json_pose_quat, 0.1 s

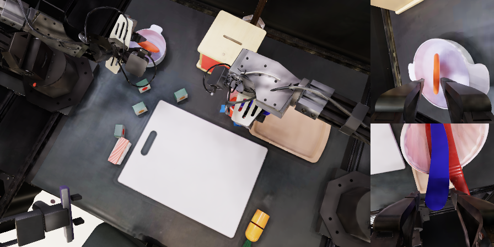R 121 -119 144, 12 -43 -90, 99 -5 15, 43. L 186 269 74, 61 -27 -75, -75 12 -65, 23. Camera -118 -12 717, 21 10 -97, 42 -91 0
{"right": {"position": [0.121, -0.119, 0.144], "rotation": [0.202, 0.716, 0.660, -0.105], "gripper": 0.043}, "left": {"position": [0.186, 0.269, 0.074], "rotation": [0.164, -0.581, 0.732, -0.316], "gripper": 0.023}}

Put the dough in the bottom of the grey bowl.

{"right": {"position": [0.120, -0.119, 0.148], "rotation": [0.199, 0.718, 0.660, -0.097], "gripper": 0.017}, "left": {"position": [0.164, 0.274, 0.101], "rotation": [0.160, -0.576, 0.739, -0.312], "gripper": 0.046}}
